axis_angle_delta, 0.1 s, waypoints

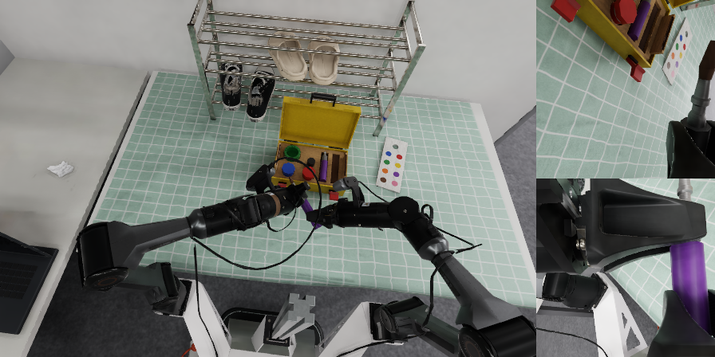R 194 -57 214, 13 81 -57, 52 -54 -66, 21. L 236 -19 223, 54 -53 -65, 28 -62 73, 17. Camera -117 40 910, 50 3 -87, 11 -99 3

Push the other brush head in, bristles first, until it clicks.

right position: 0.1 0.0 0.0; rotation: -0.60 -0.74 -0.29 0.6; gripper: 0.0
left position: 0.6 0.6 0.4; rotation: 0.15 -0.59 0.79 2.3; gripper: 0.0
